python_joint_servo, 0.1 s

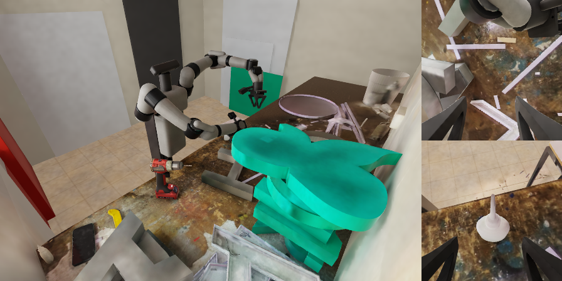R joints -53 -15 -74 -64 13 -4 -80, 238 284 77, -70 29 -65, 39 92 -1, 64. L joints -68 91 -48 -109 10 -32 -78, 392 306 297, 17 -19 -97, -75 61 -25, 49. Camera 793 -752 804, -47 68 -56, 83 56 0
right.servo_j([-0.925, -0.256, -1.298, -1.119, 0.228, -0.077, -1.395])
right.gripper.move(0.064)
left.servo_j([-1.195, 1.591, -0.833, -1.898, 0.170, -0.551, -1.363])
left.gripper.move(0.049)

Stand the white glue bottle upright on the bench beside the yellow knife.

right.servo_j([-0.900, -0.267, -1.325, -1.120, 0.213, -0.071, -1.353])
right.gripper.move(0.065)
left.gripper.move(0.050)
